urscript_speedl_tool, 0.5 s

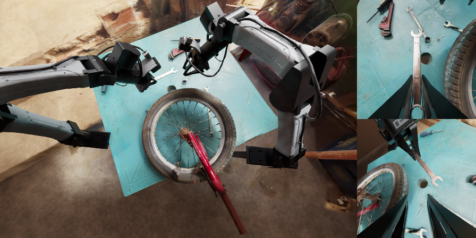R 9 490 331, -72 65 -25, -7 29 95, 38. L -138 527 309, 48 81 33, 56 1 -83, 18. Camera 632, -4 97 24, 100 5 0

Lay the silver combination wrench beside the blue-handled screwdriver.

speedl(in_tool([-0.052, 0.011, -0.002, -0.05, -0.15, 0.70]), a=5) # right
rq_move(157) # right
speedl(in_tool([-0.071, -0.057, -0.001, 0.45, 0.02, -0.55]), a=5) # left
rq_move(255) # left
